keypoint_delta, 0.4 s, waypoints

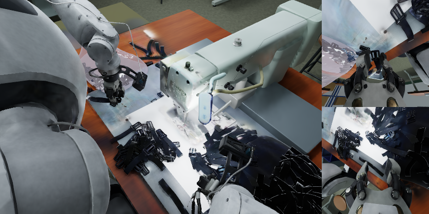R 137 576 241, 3 79 61, 90 24 -36, 52. L -174 640 603, 0 100 1, -12 1 -99, 24. Camera 720, 0 75 66, 100 0 0

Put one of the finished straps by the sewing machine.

R426544529451508458417519474 L556508568513500525486500474
